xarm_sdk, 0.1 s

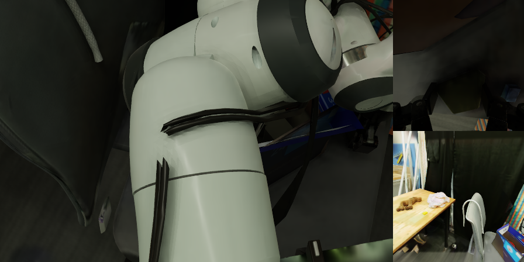R 479 -322 -361, 2 10 -99, 96 -26 -1, 60. Camera 0 23 810, 40 -5 -91, -14 -99 -1
arm.set_servo_cartesian([479.0, -322.1, -361.4, -179.7, -6.1, 74.6])
arm.set_gripper_position(577)

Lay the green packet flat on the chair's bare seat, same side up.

arm.set_servo_cartesian([479.1, -322.0, -361.5, -179.7, -6.1, 74.6])
arm.set_gripper_position(717)
